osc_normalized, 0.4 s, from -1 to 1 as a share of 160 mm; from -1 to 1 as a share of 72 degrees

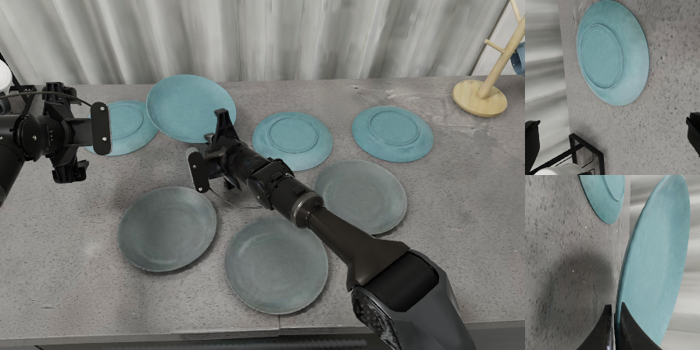R 566 80 80, 79 52 -34, 37 5 93, 3. L 521 308 151, 73 4 -68, -68 -4 -73, 98. Camera 13 -5 657, 62 -2 -78, -3 -100 0

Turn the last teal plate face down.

[0.022, 0.009, 0.059, 0.425, 0.207, -0.056, 1.00, 0.000, 0.000, 0.000, 0.000, 0.000, 0.000, -1.00]
